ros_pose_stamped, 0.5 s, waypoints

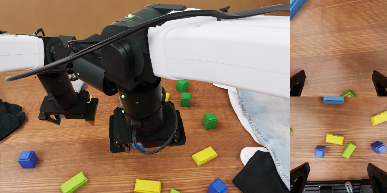R 208 -48 182, 17 -6 -98, 0 -100 6, 72. L 376 141 84, 15 -1 -99, -11 -99 -1, 93. Camera -56 -36 543, 75 -3 -66, -6 -100 -3
right_pose: {position: {x: 0.2077, y: -0.0477, z: 0.1818}, orientation: {x: 0.996, y: 0.005, z: 0.088, w: 0.031}}
right_gripper: {position: 0.0721}
left_pose: {position: {x: 0.3761, y: 0.1411, z: 0.0840}, orientation: {x: 0.996, y: -0.053, z: 0.078, w: 0.000}}
left_gripper: {position: 0.0928}

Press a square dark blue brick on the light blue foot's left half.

right_pose: {position: {x: 0.1762, y: 0.0099, z: 0.0898}, orientation: {x: 0.998, y: -0.045, z: -0.020, w: 0.027}}
right_gripper: {position: 0.0696}
left_pose: {position: {x: 0.3814, y: 0.1685, z: 0.0898}, orientation: {x: 0.991, y: -0.100, z: 0.086, w: 0.009}}
left_gripper: {position: 0.0933}
